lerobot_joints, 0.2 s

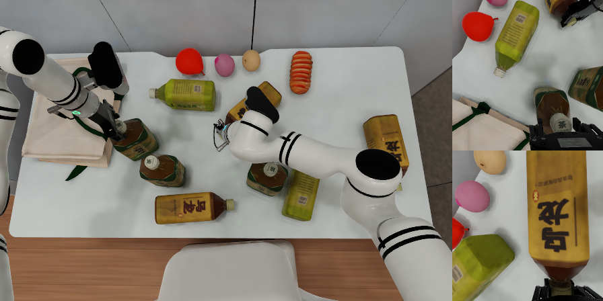R joints 73 116 37 46 57 -51 -68, 415 34 35, 27 22 -94, -72 -61 -35, 30. L joints -50 -81 95 65 -61 -105 46, 395 284 188, 2 -5 -100, -92 -38 0, 52. Camera 155 -6 848, 25 4 -97, -1 -100 -4
{"right_j1.pos": 72.9, "right_j2.pos": 116.5, "right_j3.pos": 37.4, "right_j4.pos": 45.7, "right_j5.pos": 57.0, "right_j6.pos": -50.8, "right_j7.pos": -67.8, "right_grip.pos": 47, "left_j1.pos": -49.7, "left_j2.pos": -81.3, "left_j3.pos": 94.9, "left_j4.pos": 64.5, "left_j5.pos": -61.2, "left_j6.pos": -104.6, "left_j7.pos": 45.8, "left_grip.pos": 83}

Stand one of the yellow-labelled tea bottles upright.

{"right_j1.pos": 72.9, "right_j2.pos": 116.4, "right_j3.pos": 37.1, "right_j4.pos": 45.7, "right_j5.pos": 57.3, "right_j6.pos": -50.5, "right_j7.pos": -67.7, "right_grip.pos": 0, "left_j1.pos": -49.7, "left_j2.pos": -81.3, "left_j3.pos": 94.9, "left_j4.pos": 64.5, "left_j5.pos": -61.2, "left_j6.pos": -104.6, "left_j7.pos": 45.8, "left_grip.pos": 85}
